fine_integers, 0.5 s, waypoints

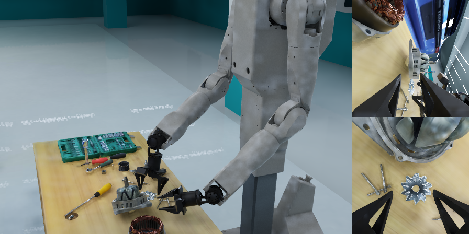R 566 35 34, 25 23 -94, 67 -74 0, 89. L 569 208 69, 88 -41 -23, 6 -38 92, 41. Base. Camera 967 1518 926, -31 -89 -34, -94 33 0
56578,3472,3373,-27745,-10674,-4882,8886,56891,20777,6874,17716,7546,10231,4147,0,0,0

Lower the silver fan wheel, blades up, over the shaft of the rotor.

57455,2901,3153,-27743,-10666,-5066,8886,58609,20348,6566,17746,7562,10151,4096,-55,-21,-1
